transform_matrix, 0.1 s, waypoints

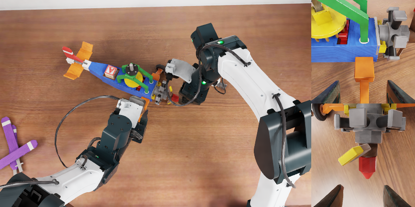R 347 -68 115, -7 39 -92, 89 -38 -23, 42. L 313 71 90, 79 -34 -51, -40 -92 -1, 49. Camera 24 20 904, 36 0 -93, -3 -100 -1
right matrix: 0.442 0.895 -0.068 0.347 0.838 -0.385 0.387 -0.068 0.320 -0.228 -0.920 0.115; gripper: 0.042
left matrix: 0.467 -0.398 0.790 0.313 -0.210 -0.917 -0.338 0.071 0.859 -0.008 -0.512 0.090; gripper: 0.049

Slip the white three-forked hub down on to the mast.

right matrix: 0.437 0.899 -0.041 0.360 0.837 -0.389 0.384 -0.091 0.329 -0.202 -0.922 0.123; gripper: 0.043
left matrix: 0.462 -0.409 0.787 0.295 -0.214 -0.913 -0.348 0.096 0.861 -0.008 -0.509 0.094; gripper: 0.050
